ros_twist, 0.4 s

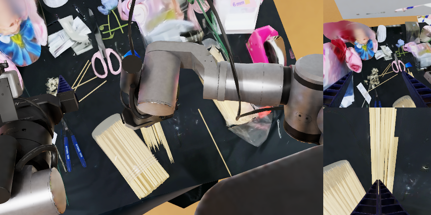R 328 32 28, -1 16 -99, 1 -99 -16, 3. L 437 216 244, 80 -13 -58, -15 -99 3, 103. Camera 155 60 1009, 20 -7 -98, -35 -94 0

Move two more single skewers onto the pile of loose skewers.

right_twist: {linear: {x: 0.001, y: -0.001, z: 0.001}, angular: {x: 0.00, y: 0.00, z: 0.01}}
right_gripper: {position: 0.000}
left_twist: {linear: {x: 0.000, y: 0.000, z: 0.000}, angular: {x: 0.00, y: 0.00, z: 0.00}}
left_gripper: {position: 0.103}
